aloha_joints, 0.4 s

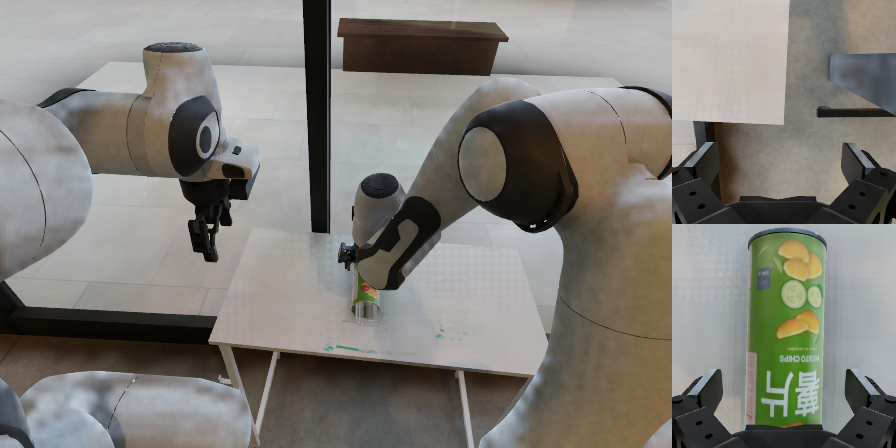R joints 18 21 3 -135 -31 168 5, 510 -29 82, 25 1 -97, 1 -100 0, 85. L joints -1 -41 0 -153 1 112 45, 330 252 336, 0 2 -100, -100 1 0, 85. Camera -164 24 829, 74 3 -67, 5 -100 1
[-0.010, -0.714, 0.006, -2.668, 0.019, 1.953, 0.781, 1.00, 0.317, 0.363, 0.051, -2.360, -0.536, 2.936, 0.081, 1.00]

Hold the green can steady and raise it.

[-0.010, -0.714, 0.006, -2.668, 0.019, 1.953, 0.781, 1.00, 0.404, 0.502, -0.051, -2.295, -0.600, 3.013, 0.181, 1.00]
